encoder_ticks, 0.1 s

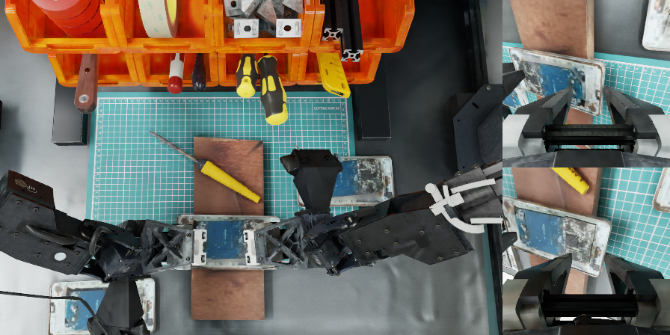R joints 25 14 27 -17 27 125, -155 -64 46, -3 40 -92, 7 -92 -40, 39. L joints -27 13 30 25 26 45, -154 75 46, -2 -42 -91, 2 91 -42, 39. Camera -151 -9 689, 18 -4 -98, -2 -100 3
2330,2209,2358,1850,2356,3467,39,1746,2192,2391,2328,2347,2557,39

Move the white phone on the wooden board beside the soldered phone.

2340,2141,2397,1847,2379,3478,40,1770,2203,2311,2273,2407,2630,39
